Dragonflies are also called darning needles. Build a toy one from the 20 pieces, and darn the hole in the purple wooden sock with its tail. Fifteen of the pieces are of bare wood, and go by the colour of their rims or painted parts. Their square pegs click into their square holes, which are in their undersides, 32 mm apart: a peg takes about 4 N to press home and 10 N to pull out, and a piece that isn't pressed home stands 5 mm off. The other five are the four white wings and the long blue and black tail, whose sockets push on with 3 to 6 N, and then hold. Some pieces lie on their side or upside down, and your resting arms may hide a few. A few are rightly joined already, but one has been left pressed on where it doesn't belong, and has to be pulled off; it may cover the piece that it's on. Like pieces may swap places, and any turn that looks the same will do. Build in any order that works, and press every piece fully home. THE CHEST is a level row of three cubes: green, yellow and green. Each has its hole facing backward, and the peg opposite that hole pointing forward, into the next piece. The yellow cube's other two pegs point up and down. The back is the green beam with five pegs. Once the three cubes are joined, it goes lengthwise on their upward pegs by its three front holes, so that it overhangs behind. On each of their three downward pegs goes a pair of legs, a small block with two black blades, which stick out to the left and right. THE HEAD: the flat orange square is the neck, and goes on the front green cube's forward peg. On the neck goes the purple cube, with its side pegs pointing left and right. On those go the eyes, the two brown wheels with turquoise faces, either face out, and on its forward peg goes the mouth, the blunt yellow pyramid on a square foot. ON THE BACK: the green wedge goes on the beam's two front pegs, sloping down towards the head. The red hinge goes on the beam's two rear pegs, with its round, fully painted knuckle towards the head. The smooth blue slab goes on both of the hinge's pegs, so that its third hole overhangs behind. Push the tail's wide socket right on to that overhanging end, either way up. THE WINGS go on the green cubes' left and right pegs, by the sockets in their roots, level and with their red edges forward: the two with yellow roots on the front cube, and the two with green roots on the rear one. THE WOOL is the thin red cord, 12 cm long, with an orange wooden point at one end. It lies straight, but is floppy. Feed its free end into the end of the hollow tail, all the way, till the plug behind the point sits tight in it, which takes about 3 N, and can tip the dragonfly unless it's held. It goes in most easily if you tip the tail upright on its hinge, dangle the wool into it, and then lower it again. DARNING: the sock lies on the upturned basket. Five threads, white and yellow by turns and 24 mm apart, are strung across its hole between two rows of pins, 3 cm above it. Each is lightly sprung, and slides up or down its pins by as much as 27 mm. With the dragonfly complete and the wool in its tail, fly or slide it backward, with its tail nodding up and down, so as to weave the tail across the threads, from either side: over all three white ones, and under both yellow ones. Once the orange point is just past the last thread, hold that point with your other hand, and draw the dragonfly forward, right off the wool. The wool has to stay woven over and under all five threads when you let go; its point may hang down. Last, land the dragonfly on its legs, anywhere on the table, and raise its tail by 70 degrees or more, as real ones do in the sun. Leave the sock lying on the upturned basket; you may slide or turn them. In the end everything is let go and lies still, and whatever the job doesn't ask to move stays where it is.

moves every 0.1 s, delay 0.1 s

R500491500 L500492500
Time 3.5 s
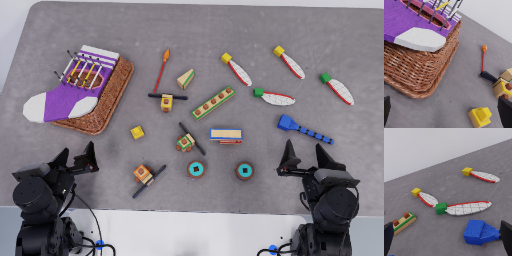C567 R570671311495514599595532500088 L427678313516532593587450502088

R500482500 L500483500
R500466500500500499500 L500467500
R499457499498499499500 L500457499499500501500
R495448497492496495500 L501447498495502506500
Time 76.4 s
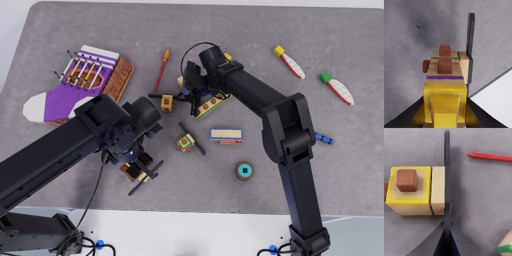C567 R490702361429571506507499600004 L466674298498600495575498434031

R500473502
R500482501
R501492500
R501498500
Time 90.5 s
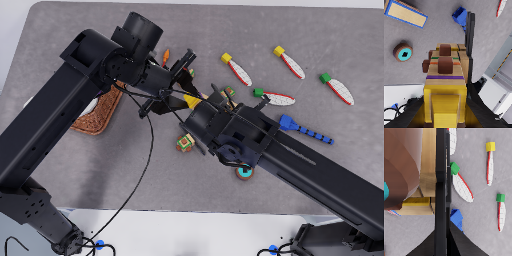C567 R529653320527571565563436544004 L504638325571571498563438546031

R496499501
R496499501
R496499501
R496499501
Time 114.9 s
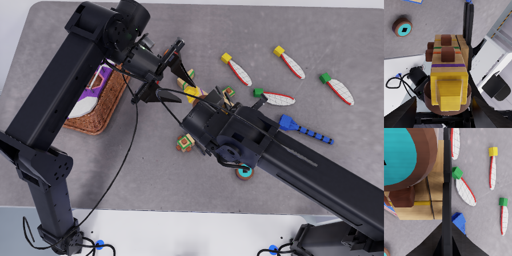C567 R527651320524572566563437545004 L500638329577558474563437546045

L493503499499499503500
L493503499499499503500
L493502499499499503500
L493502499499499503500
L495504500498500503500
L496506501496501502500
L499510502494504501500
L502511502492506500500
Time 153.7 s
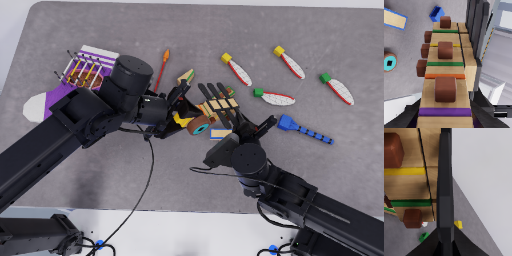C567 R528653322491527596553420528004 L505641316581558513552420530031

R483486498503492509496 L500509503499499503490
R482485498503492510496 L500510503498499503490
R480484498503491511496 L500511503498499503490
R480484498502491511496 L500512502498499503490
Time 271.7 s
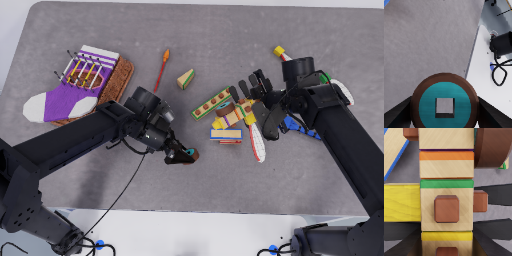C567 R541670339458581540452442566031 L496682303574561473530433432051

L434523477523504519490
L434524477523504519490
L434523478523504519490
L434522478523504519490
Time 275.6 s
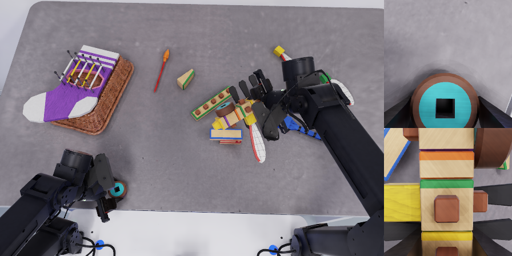C567 R541669339458582539453444568031 L450706287541590514538496408063

R494499490484509509490 L495490498
R493499487480512511490 L493486497
R492499484478514512490 L493484495
R491499483477514513490 L495484494
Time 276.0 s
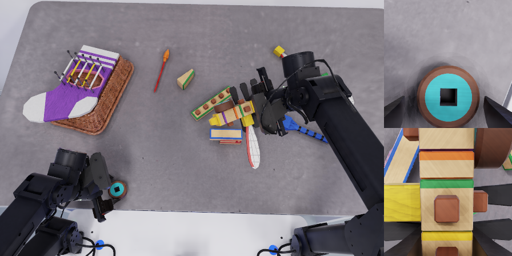C567 R539669334453584526472458586031 L447700287540590515539498408064

R491498483476514514490 L496486494
R491497483476514514490 L500492496497501502500
R491497482476515514490 L503496497496501506500
R490496483476515514490 L504498500494500513514
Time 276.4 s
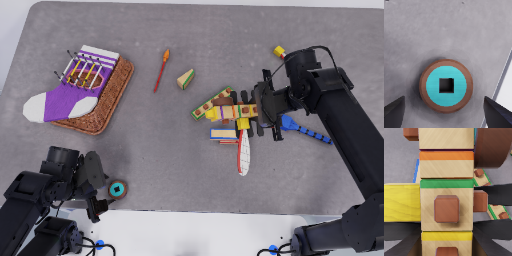C567 R537668329445582514491477597031 L447698286538592512536497407064

R490496483475514514490 L504497502493498517514
R490496485478512513490 L505497503492497522508
R491496486481511512490 L505496503490497525500
R492496489485509510490 L504496503490497527500
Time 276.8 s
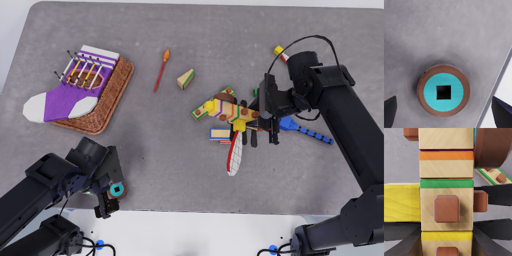C567 R535667325435576504509502600031 L450697287512599502536497407078

R494497491487507508490 L503496502490497527500
R495497493490505507490 L503496501490497528500
R495498494493503506490 L503495500490498528500
R496499496495501504490 L502495499491498525500
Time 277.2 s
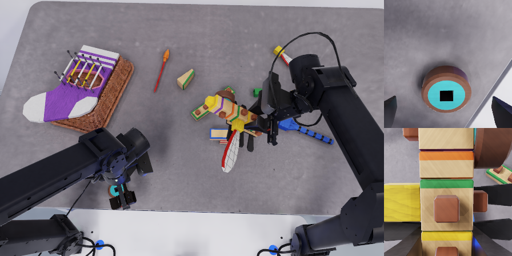C567 R534666323431572501516514598031 L454696289478597490537498407078

R496499497497500503490 L500495499492499523500
R496498497498500503490 L499495498494499518500
R496498498498500503490 L497495498495499515500
R497498497498500503490 L497495498496499511500
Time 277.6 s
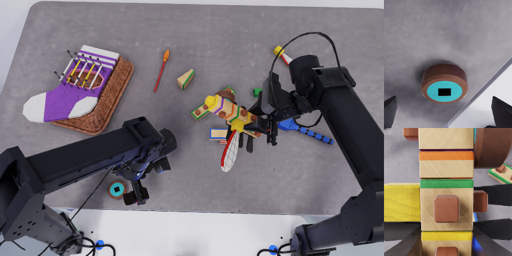C567 R534667323431572501517515597031 L456695290457588481538499408078

R496498497498500503490 L497496498497500509500
R496498497498500503490 L496497498498500506500
R496498498499499503490 L495498498499500504500
R496497498499499503490 L496498498
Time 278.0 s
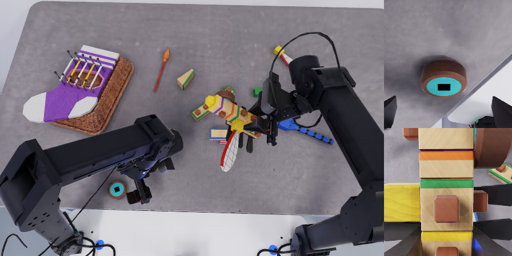C567 R534667323431572501517515597031 L456694290453586480538499408078

R496497498499499503490 L496498498
R496497498499500503490 L496498498
R496497498499500503490 L496498498
R496498498499499503490 L496498498
R497498498499499503490 L497499499
R496498497498499503490 L498499499
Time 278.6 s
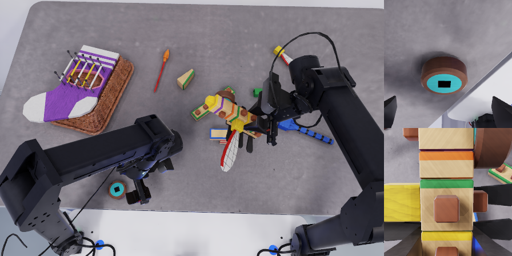C567 R534667323431572501517515597031 L455694289452585480538500408078

R496498498498499503490
R496498498499499503490
R496497498499499503490
R497497498499499503490
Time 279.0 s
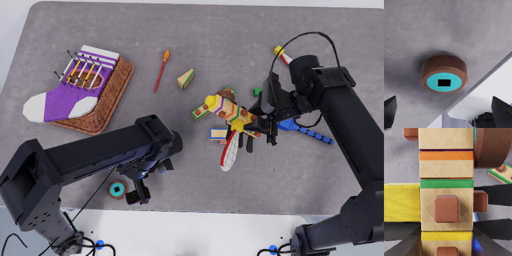C567 R534667323431572501517515597031 L455694289451585480538500408078

R497498497499499503490
R496497498499500503490
R496497498499500503490
R496498497499499503490
R496498498499499503490
R496498498499499503490
R496498498499500503490
R496498498499500503490
R496497498499499503490
R496497498499499503490
R496497498499499503490
R496497498499499503490
R496497498498499503490
R496497498499499503490 L498503500
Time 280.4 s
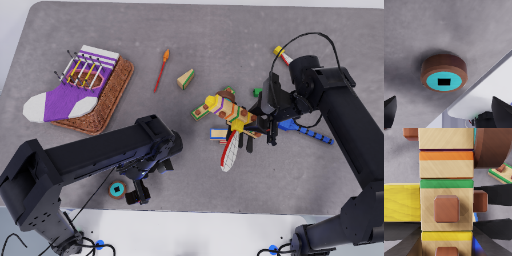C567 R534667323431572501517515597031 L455694289451585480538500408078

R496498498499499503490 L496506499
R496498497499499503490 L493511498500501499500
R497498497498499503490 L491515498
R497498497498499503490 L493514499
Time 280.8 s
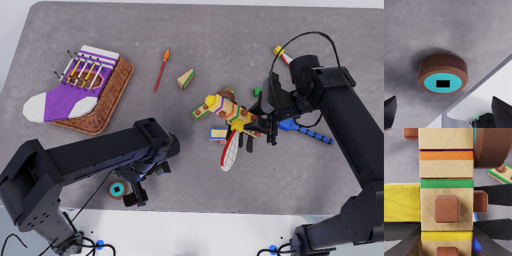C567 R534667323431572501517515597031 L451697287450584479538499408078

R496498498499499503490 L496511501
R496498498 L495513500
R496498498 L493517499
R496498498 L494516499
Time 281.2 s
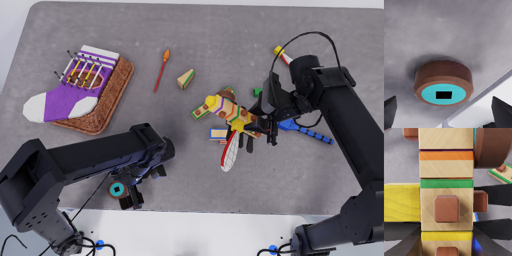C567 R534667323431572501517516597031 L448703286451584479538499407078

R496498498 L496514500
R496498498 L498508501
R497499498 L500504502
R498500498 L500502502501501499460
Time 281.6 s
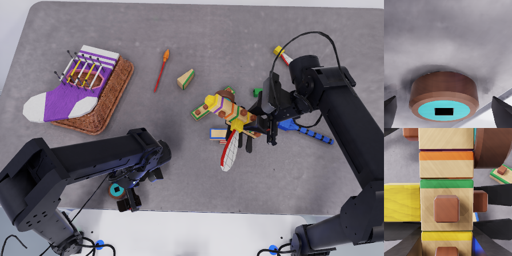C567 R533666323429571500517516597031 L447705286451585480538500407078

L500501501500501499460
L501501501500501499472
L501501501500500499486
L501501501500500499486
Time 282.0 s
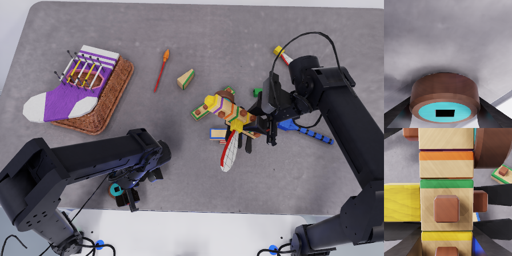C567 R533666322429570500516517597031 L447706286451585480537500407051

L501501501500500499486
L501498501
L501496501
L500490500
L500485500
L500481500
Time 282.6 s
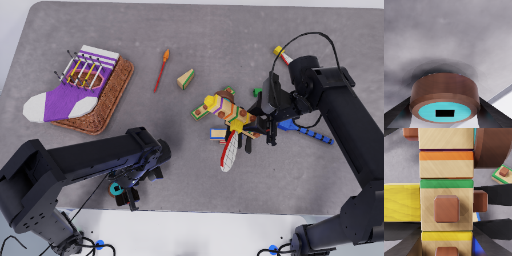C567 R533666322429570500516517597031 L448702287452585481537500407051

L499478499
L499486498
L499494498
hold
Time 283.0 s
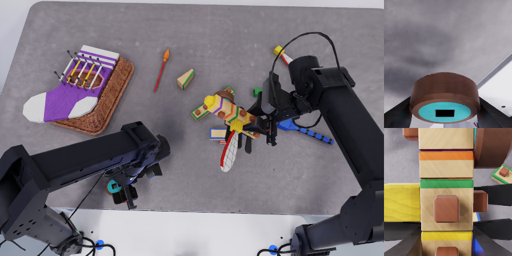C567 R533666322429570500516517597031 L447697287452585480537500407051

hold
hold
L505497501501497497490
L510495503502494494490
L518491505504489489490
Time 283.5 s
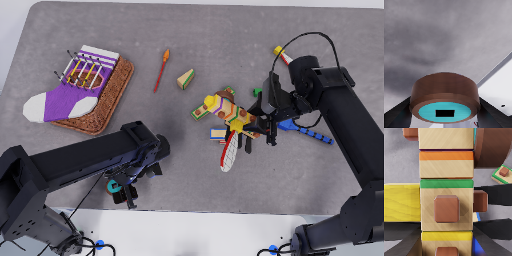C567 R533666322429570500516517597031 L450695288456588481540500409051

L523488506505485486490
L529484508506480483490
L534482509507477480490
L536481510508476479490
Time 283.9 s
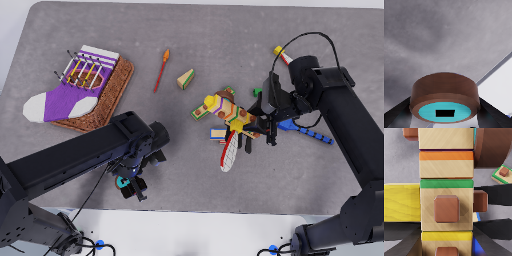C567 R533666322429570500516517597031 L460689291481596480561496421051

L537481511508476478490
L538481513508476478490
L539481514508476478490
L539480515508476477490
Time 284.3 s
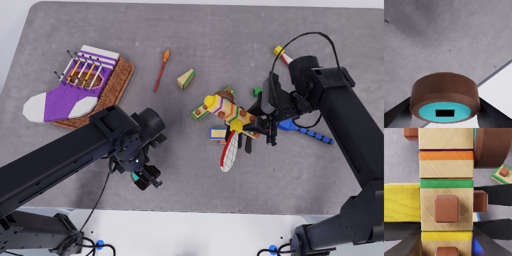C567 R533666322429570500516517597031 L473681295512599489580484442051

L540479514508476477490
L540478515509476477490
L540478516509476477490
L539477517509475477490
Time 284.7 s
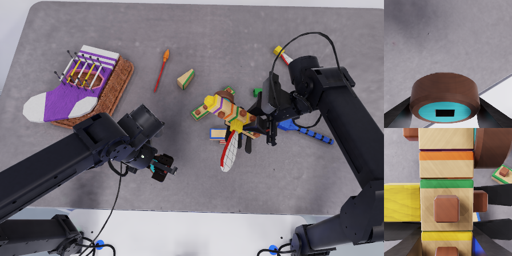C567 R533666322429570500516517597031 L484675298535593503587468461051

L539476518509475477490
L539475519510475477490
L538474520510474476490
L538472520510474476490
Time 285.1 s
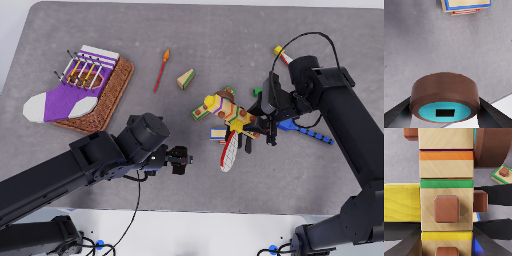C567 R533666322429570500516517597031 L497668301554581524584449483051

L537470521510474475490
L537470521510474475490
L536471520510474475490
L531473518509477478490
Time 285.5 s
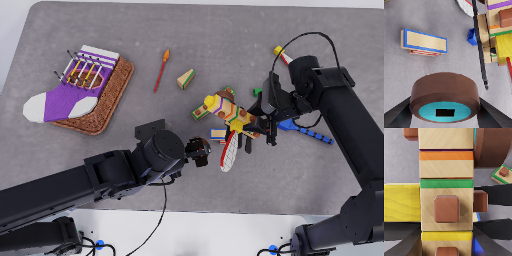C567 R533666322429570500516517597031 L512659307562559552568427501051

L526474517508479480490
L521478517507483484490
L517481517506486486490
L510487516504491490490
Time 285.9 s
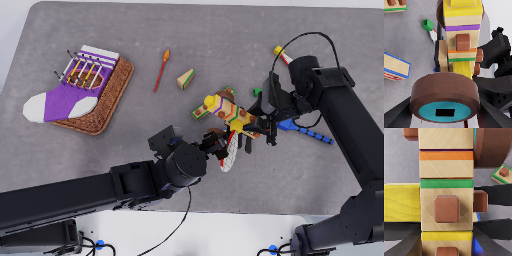C567 R533666322429570500516517597031 L518654312559546567555417508051

L507491515503496493490
L505492510502498496490
L504493505502500497490
L503494503502500498490
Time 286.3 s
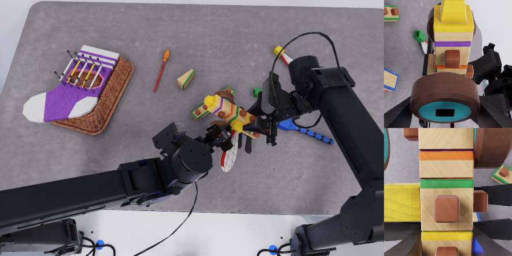C567 R533666322429570500516517597031 L519654314559543569553415508051

L502495503
L502495503
L502495503
L502495503
L502495503
L502496502
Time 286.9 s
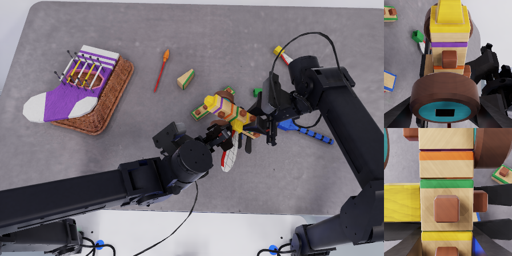C567 R533666322429570500516517597031 L520653315559542569552415507051

L501498501
hold
hold
hold
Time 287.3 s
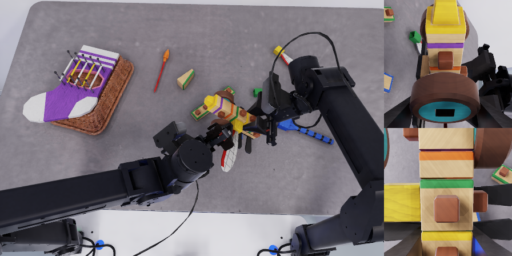C567 R533666322429570500516517597031 L520652315559541569551415507051

hold
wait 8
L499499503499499500490
L498499506498499500490
L498499506
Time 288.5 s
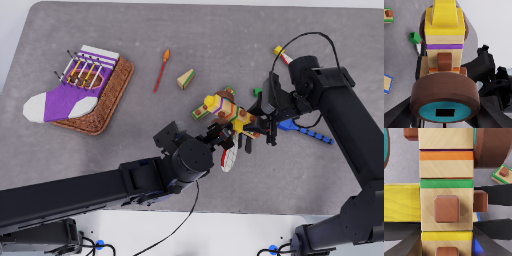C567 R533666322429570500516517597031 L520652316558542570552415508051

L499500503
hold
hold
hold
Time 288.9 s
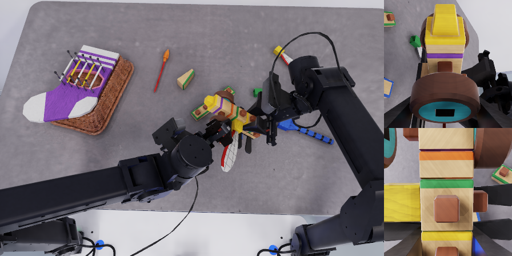C567 R533666322429570500516517597031 L519652317558542569552415508051

L501500502498499499490
L502500504498499499490
L501502506
L501502507
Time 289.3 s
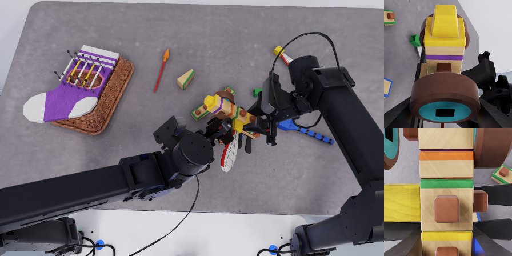C567 R533666322429570500516517597031 L520653318558543569551415511051

L502501507
L502499505
L501499503
L501499504
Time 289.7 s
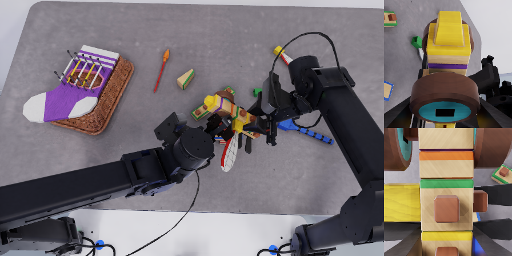C567 R533666322429570500516517597031 L520653320558544569551415511051

L500499505
L500499504
L500499503
L500499502
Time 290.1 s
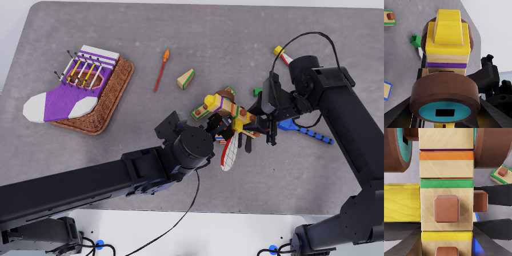C567 R533666323429570500516517597031 L520653320559544568551415511051

L500499502
L500499502
L500498502
L500498502
L500498502
L500499501
L500499501
L500499501
L500498501
L500498501
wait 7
L499498502
L499498503499501499490
L498497503
L497497502
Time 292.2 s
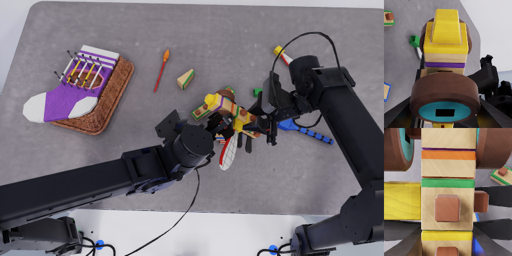C567 R533666323429570500517516597031 L521653321560544567551415511051

L497498502
L497498502
L498499502
L498500501
L498500501
L498500501
L498500501
L498500501
L498500501
L498500501
L498500501
L498500501
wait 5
L499500502499500500490
L498499503499502499490
L497500503
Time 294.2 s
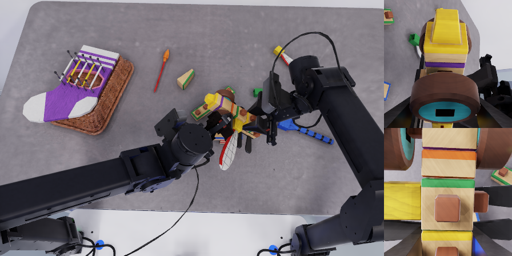C567 R533666323429570500516516597031 L520653321562544565550414511051

L496499503
L497500503
L497500503
L498500503
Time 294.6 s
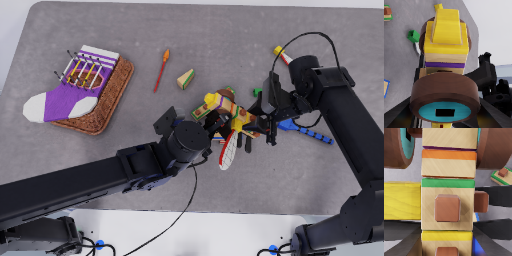C567 R533666322429570500516517597031 L520653321562544565550414511051

L499501503
L499500503
L499500503
L499500503
L499500503
L499500503
L499500503
L499500502
L499500502
L498500501
L498499499
L498499496500499501490
L497498494
L497498494499500501490
R501500502 L499499492
R501500503 L500499490
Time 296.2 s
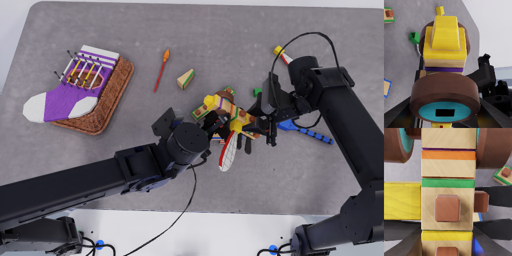C567 R533666322429570499515517597031 L519652320561544566550414511051

R501500503 L501500489498502500490
R501500503 L502502491498503500490
R501500504 L503504491498504501490
R502500505 L503505491498504501490
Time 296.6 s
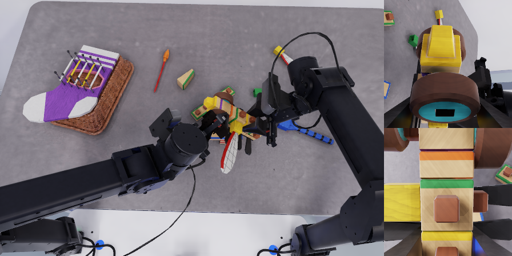C567 R533666321429570498515518597031 L518650320560543567549414512051

R502500505 L504505491498504501490
R501500505 L504505491498504501490
R501500505 L504505492498504501490
R501500505 L504504492498504501490
R501500505 L504504491498504501490
R501500505 L504505491498504501490
R502500505 L504505491498504501490
R502500504 L505504491498504501490
R501500503 L505504491498504501490
R501500503 L505504491497504501490
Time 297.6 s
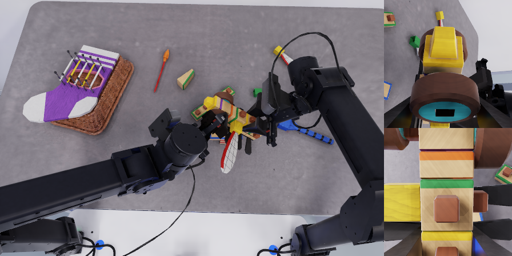C567 R533666322429570498515517597031 L517651320560543568549414512051

R501500503 L505504491497504501490
R501500503 L505505491497505501490
R501500503 L505506491498505501490
R501500503 L505506490498505501490
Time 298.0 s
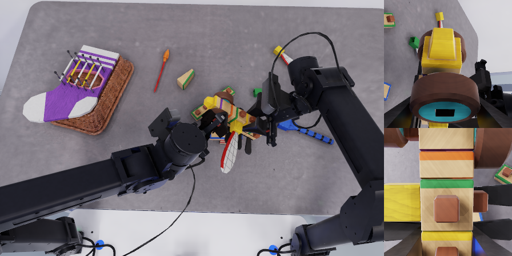C567 R533666322429570498515517597031 L517650320560543568549414512051

R501500503 L506506490498505501490
R501500503 L506505490498505501490
R501500502 L505504490498505501490
R501501501 L505505491498505501490
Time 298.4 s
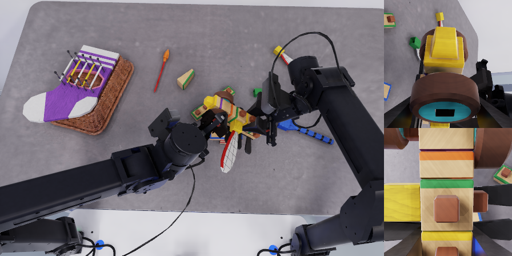C567 R533666322429570499515517597031 L517651320560543568549414512051

L505505491498505501490
L506505490498505501490
L506504490498505501490
L506504490498505501490
L506504490498505501490
L506504490497505501490
L506504490498505501490
L505504491498504501490
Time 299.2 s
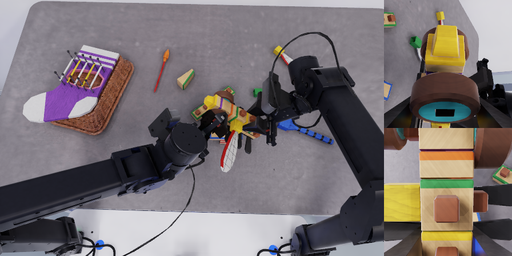C567 R533666322429570499516517597031 L517651320560544567549414512051

L505504492498504501490
L504504492498504501490
L504504492498504501490
L504504493498504501490
L504504493498504500490
L504504493498504500490
L504503493498504500490
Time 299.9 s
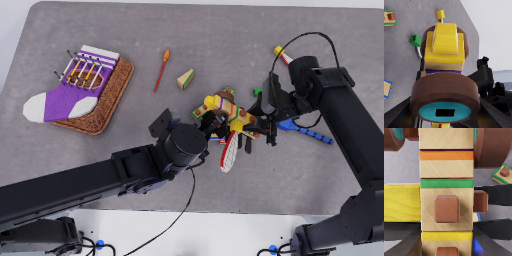C567 R533666322429570499516517597031 L518651319560544567550414512051

L504502493498504500490
L504502493498503500490
L504503493499503501490
L504502493499503501490
L504502493499503500490
